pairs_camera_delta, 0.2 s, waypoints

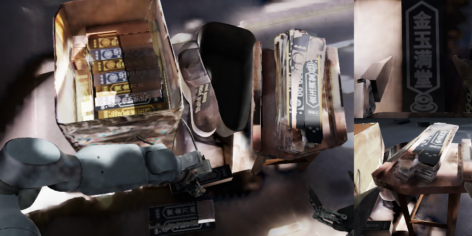R 340 134 850, -29 -74 61, 95 -27 13, 101. L 76 195 1201, 41 27 87, 25 89 -39, 73. Camera 1215, 0 -40 -92

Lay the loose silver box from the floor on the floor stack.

L: position x=-2 y=+0 z=+1 rotation rx=+0.0 ry=-0.4 rz=-0.8 grip=-6
